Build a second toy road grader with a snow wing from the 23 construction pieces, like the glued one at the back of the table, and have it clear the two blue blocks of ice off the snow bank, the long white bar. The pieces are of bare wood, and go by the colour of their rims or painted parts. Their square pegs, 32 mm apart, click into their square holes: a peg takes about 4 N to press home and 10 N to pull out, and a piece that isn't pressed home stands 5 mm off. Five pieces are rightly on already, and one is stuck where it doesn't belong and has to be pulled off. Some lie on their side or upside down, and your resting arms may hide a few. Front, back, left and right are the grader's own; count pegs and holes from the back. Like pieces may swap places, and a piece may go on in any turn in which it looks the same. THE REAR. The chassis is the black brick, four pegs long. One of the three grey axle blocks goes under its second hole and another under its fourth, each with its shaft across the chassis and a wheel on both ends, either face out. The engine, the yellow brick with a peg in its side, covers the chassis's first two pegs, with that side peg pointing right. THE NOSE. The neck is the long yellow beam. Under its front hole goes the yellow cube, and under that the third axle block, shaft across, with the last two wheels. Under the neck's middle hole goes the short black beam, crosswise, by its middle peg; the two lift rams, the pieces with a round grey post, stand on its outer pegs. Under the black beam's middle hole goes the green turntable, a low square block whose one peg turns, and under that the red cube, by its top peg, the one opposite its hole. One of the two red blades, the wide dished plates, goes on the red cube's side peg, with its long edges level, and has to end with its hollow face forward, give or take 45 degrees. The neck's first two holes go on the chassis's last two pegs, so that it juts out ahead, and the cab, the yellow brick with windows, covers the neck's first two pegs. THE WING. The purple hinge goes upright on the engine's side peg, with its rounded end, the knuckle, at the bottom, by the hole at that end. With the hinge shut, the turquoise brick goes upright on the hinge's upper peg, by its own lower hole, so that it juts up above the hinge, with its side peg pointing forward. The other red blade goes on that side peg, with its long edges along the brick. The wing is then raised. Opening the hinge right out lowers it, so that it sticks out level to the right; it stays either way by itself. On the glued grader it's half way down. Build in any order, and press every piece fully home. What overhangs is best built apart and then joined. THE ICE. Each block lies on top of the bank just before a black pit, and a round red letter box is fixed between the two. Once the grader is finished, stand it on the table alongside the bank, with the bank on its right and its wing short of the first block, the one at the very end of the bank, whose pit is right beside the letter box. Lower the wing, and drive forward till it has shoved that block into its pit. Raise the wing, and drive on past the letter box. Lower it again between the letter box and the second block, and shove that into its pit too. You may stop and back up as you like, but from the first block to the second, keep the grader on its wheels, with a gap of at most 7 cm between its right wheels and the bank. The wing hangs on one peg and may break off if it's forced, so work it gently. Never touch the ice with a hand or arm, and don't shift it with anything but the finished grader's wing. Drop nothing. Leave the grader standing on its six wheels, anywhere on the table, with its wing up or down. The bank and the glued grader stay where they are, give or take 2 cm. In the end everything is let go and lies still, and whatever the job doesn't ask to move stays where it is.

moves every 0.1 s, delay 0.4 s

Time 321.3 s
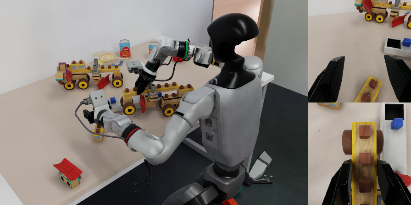C533 R481663517449585487475500597031e545622519 L445660488449525582585501552054e500649417

R500501498 L573503512499528501500
L569504511499527501500
L567505510498526500500
L557505508498522499500
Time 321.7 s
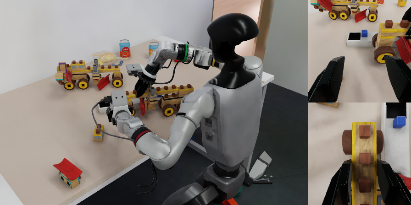C533 R481665517449585487475500597031e545624519 L469662492477527594597500523054e505647411

L550506506498518498500
L537505504499513499500
L529504502499510499500
L517503501499506499500
